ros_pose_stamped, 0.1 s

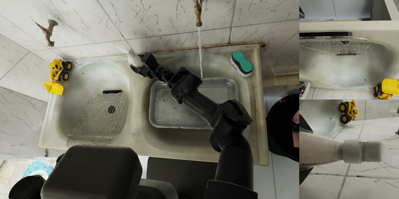R 568 145 100, 50 85 -16, 86 -51 -1, 51. L 81 418 95, 80 0 -60, 60 0 80, 97. Camera 145 -196 867, 27 30 -91, 8 -95 -29
right_pose: {position: {x: 0.5680, y: 0.1449, z: 0.0999}, orientation: {x: -0.663, y: -0.376, z: -0.561, w: 0.324}}
right_gripper: {position: 0.0507}
left_pose: {position: {x: 0.0815, y: 0.4184, z: 0.0949}, orientation: {x: 0.631, y: 0.633, z: 0.316, w: 0.318}}
left_gripper: {position: 0.0969}

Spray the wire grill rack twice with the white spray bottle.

right_pose: {position: {x: 0.5721, y: 0.1440, z: 0.1006}, orientation: {x: -0.660, y: -0.375, z: -0.566, w: 0.321}}
right_gripper: {position: 0.0117}
left_pose: {position: {x: 0.0794, y: 0.4234, z: 0.0921}, orientation: {x: 0.628, y: 0.638, z: 0.312, w: 0.317}}
left_gripper: {position: 0.0965}
